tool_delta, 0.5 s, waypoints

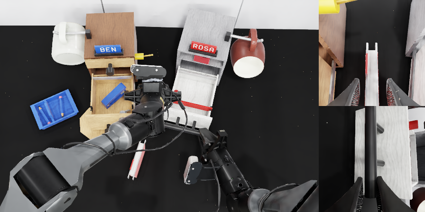R 115 833 282, -31 40 86, 12 -88 46, 13. L -15 820 416, 2 70 71, 100 -1 -2, 29. Camera 884, 0 92 40, 100 0 0

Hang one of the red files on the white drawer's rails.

R500500500500500500487 L497498518501499501501
